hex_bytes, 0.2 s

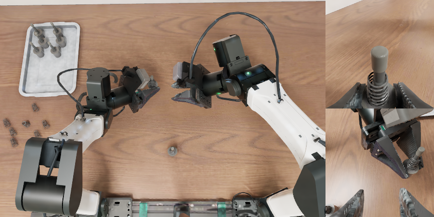R 22 691 280, -82 57 3, 5 3 100, 36. L -48 763 333, 81 35 46, 51 -5 -86, 26. Camera 888, -2 95 32, 100 2 0

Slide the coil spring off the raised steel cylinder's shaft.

8027F87FE800800800A0696190776B6DE8A8954FFF
